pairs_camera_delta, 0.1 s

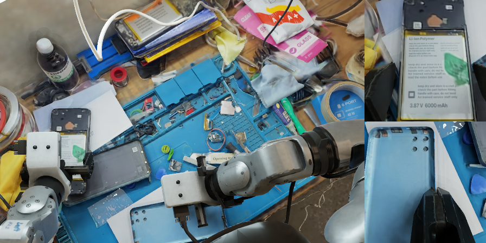R -14 138 672, -65 35 67, -19 -93 30, 1. L -210 61 686, -2 -44 90, 100 -2 1, 80. Camera 697, 0 -31 -95

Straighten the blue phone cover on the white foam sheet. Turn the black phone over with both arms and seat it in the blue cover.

R: position x=+0 y=+0 z=+0 rotation rx=+0.0 ry=+0.2 rz=+0.0 grip=-1 | L: position x=+0 y=+3 z=+3 rotation rx=-0.3 ry=-0.2 rz=+0.1 grip=-29
